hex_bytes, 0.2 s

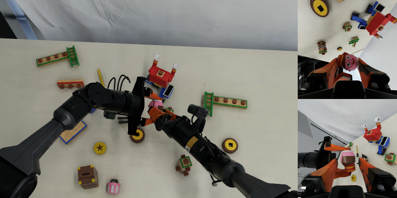R 30 784 361, -65 21 73, 54 80 25, 63. L 17 785 370, 73 67 16, 16 -39 91, 57. Camera 989, 0 89 46, 100 0 0

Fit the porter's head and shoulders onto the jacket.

8047FD8428008008005C2800800800800800800D7D
